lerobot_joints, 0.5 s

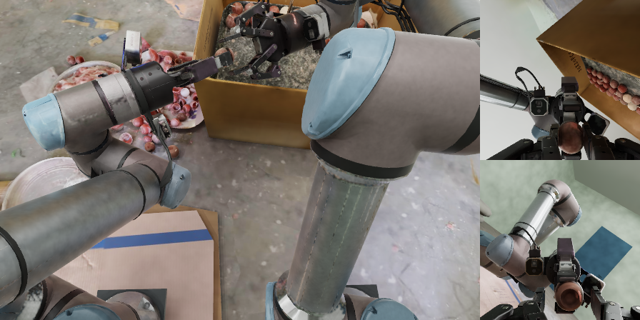R joints 81 -54 71 -4 -42 -54, 479 7 470, -52 84 14, 66 29 69, 54. L joints 65 -84 137 -222 -123 -39, 466 24 474, 52 -84 -14, 54 46 -71, 30. Camera 85 -2 900, 39 -1 -92, -2 -100 1
{"right_j1.pos": 80.8, "right_j2.pos": -53.6, "right_j3.pos": 70.6, "right_j4.pos": -4.1, "right_j5.pos": -42.0, "right_j6.pos": -53.8, "right_grip.pos": 62, "left_j1.pos": 65.3, "left_j2.pos": -84.4, "left_j3.pos": 136.8, "left_j4.pos": -222.5, "left_j5.pos": -123.2, "left_j6.pos": -39.1, "left_grip.pos": 34}

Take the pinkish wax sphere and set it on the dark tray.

{"right_j1.pos": 80.8, "right_j2.pos": -53.6, "right_j3.pos": 70.6, "right_j4.pos": -4.1, "right_j5.pos": -42.0, "right_j6.pos": -53.8, "right_grip.pos": 16, "left_j1.pos": 64.0, "left_j2.pos": -83.4, "left_j3.pos": 136.2, "left_j4.pos": -222.9, "left_j5.pos": -122.0, "left_j6.pos": -39.4, "left_grip.pos": 0}
